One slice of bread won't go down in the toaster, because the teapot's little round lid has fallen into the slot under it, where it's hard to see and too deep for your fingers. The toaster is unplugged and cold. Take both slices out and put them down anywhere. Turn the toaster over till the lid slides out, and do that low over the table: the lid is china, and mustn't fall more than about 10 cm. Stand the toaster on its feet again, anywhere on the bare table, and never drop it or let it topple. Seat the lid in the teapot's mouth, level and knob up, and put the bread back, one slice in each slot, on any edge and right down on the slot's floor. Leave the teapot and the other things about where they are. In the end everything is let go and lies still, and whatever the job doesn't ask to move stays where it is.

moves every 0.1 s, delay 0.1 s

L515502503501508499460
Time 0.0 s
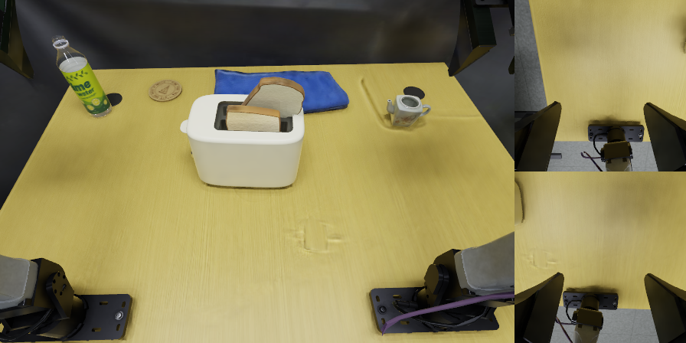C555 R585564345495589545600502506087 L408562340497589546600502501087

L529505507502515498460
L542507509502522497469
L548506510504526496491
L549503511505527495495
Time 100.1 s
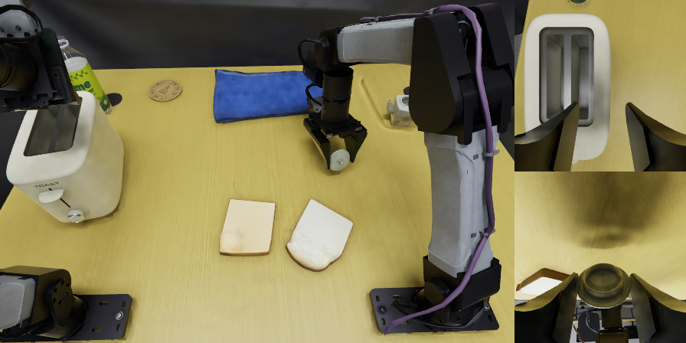C555 R551633351510597476597496526055 L419579345482566573598502522049

R523503471480499499500
R512503473484498500500
R508504473485499500500
R506502475487499500500
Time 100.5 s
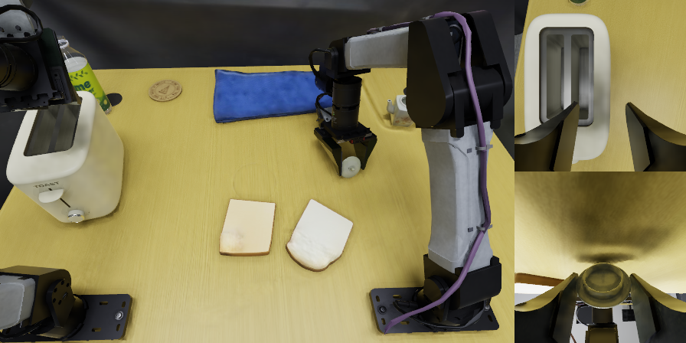C555 R557637349511594467596498526055 L419579345482566573598502522049

R505501475487500500500
R505501475488500500500
R505501476488500500500
R505501476488500500518
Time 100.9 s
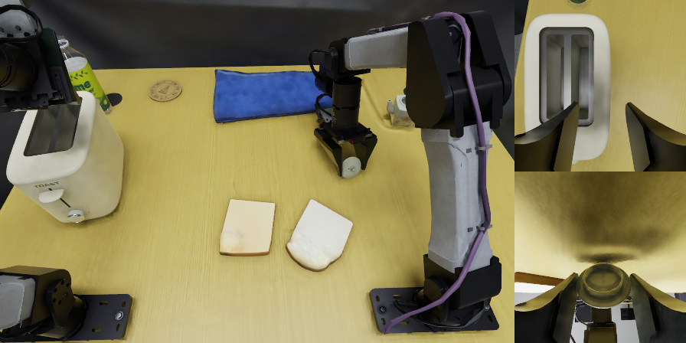C555 R557637349511594467596498527055 L419579345482566573598502522049

R505501476488500500518
R504500476488500500513
R504496476489500500500
R503495479490501500500
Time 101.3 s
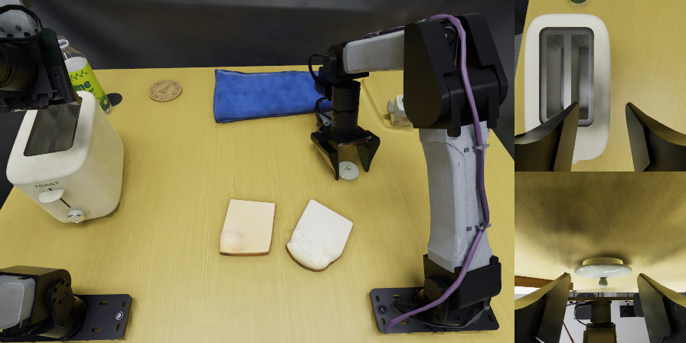C555 R557639348512593465596498527072 L419579345482566573598502522049

R503494481491501500500
R503493481491501500500
R503494481491501500500
R503494481491501500500
R503493481491501500500
R503485482499501502500
R502476483506501504500
R501470487514501507500
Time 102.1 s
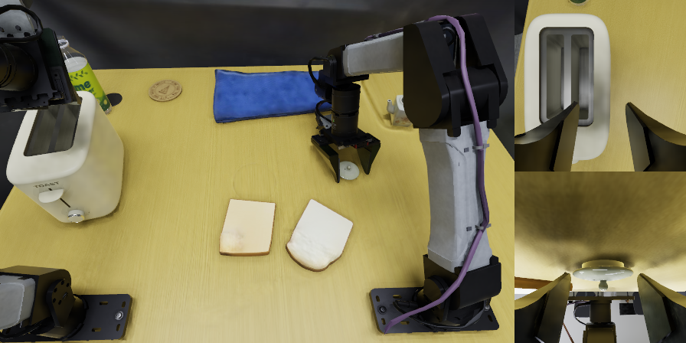C555 R558640344512592463596498528072 L419579345482566573598502522049

R498464499522500509500
R497469504525500510500
R497477503524500509500
R497484503524501509500
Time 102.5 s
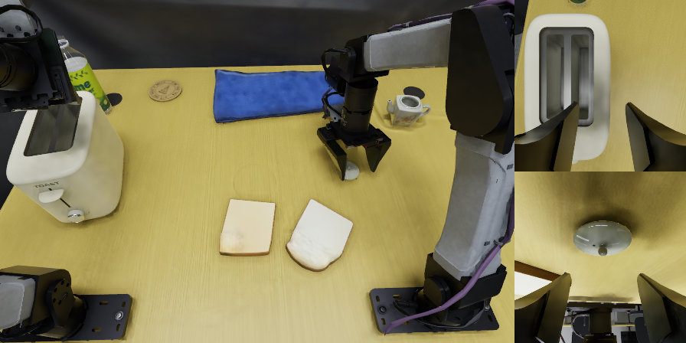C555 R558632345506599486596498527072 L419579345482566573598502522049

R497485505525501509500
R496485508526500510500
R495484510527500510500
R495485511528500510500
